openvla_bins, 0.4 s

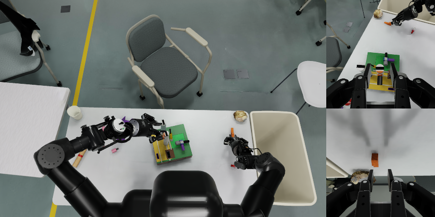R 416 169 1360, 6 -32 95, -100 -7 4, 29. L -11 91 1054, 66 7 75, 33 87 -37, 37. Camera 1372, 0 -41 -91

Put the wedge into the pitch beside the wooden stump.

138 135 142 128 127 128 85 128 128 127 128 129 128 108
